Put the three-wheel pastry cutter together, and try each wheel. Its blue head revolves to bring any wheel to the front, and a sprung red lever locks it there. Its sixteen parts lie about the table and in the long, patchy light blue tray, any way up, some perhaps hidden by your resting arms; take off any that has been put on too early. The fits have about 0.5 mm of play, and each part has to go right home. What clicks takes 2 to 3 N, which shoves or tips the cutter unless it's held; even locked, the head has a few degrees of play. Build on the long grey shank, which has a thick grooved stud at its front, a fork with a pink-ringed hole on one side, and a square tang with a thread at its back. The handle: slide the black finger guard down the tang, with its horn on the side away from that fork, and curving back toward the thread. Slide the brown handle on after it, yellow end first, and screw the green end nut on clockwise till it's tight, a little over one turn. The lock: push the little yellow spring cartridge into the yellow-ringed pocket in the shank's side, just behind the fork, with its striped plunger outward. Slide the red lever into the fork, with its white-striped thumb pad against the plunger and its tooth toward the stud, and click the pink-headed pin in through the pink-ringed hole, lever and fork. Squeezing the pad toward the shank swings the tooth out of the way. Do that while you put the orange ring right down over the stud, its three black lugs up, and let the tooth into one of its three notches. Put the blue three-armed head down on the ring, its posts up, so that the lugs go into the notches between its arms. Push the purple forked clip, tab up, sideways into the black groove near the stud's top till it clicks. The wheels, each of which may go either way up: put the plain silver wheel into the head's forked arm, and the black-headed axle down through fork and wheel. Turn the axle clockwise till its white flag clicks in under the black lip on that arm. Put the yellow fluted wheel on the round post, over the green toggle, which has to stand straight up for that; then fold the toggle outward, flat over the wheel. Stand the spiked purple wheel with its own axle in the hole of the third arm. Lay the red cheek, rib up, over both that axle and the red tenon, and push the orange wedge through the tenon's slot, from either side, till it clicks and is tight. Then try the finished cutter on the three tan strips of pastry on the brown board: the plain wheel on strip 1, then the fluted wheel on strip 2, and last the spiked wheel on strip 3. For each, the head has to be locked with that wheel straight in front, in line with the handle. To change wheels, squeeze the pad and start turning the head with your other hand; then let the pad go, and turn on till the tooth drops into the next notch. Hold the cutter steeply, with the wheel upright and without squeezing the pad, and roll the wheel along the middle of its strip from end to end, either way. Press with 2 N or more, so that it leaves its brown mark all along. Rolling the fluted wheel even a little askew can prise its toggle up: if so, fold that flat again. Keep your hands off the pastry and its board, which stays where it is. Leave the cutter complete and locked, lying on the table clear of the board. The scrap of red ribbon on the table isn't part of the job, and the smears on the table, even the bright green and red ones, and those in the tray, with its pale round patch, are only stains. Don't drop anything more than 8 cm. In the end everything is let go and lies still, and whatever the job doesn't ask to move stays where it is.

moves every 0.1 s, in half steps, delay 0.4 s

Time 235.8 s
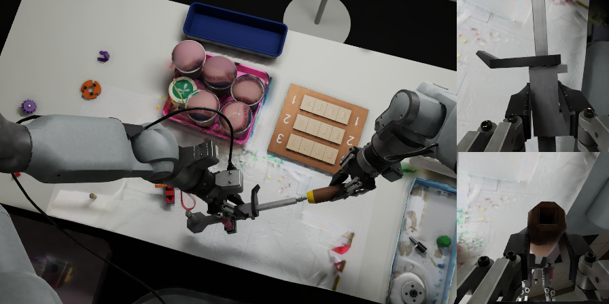C577 R550787295459585467505466406028e609657265 L506804286554579472504464407024e402681294

R487504499
R485504499
R485504497
R485504497
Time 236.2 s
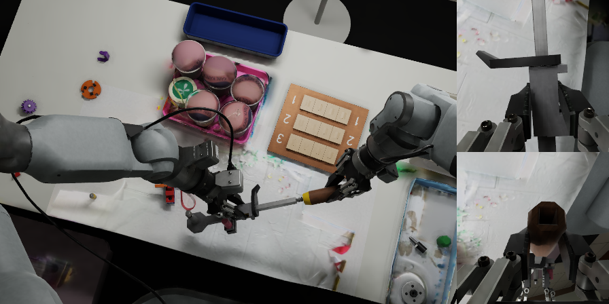C577 R548788294459585467505466406028e609657265 L506804286554579472504464407024e402681294

R487502497
R487504497
R485504497
R485504497
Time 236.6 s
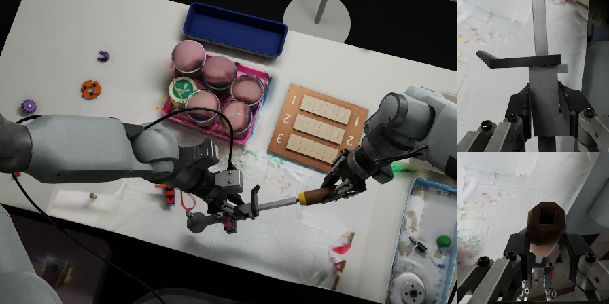C577 R545789294459585467505466406028e608658266 L506804286554579472504464407024e402681294

R485502497
R485504495
R487504497
R487504497
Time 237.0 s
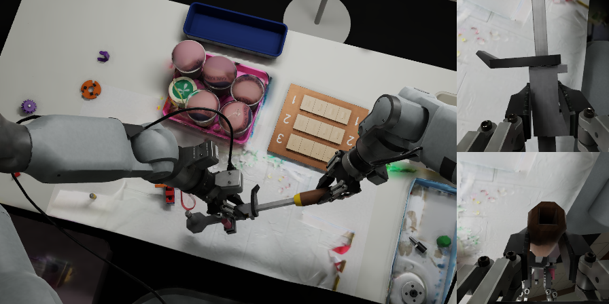C577 R543789293459585467505466406028e607659267 L506804286554579472505464407024e402681294

R485504497
R485504497
R485504497
R485504495
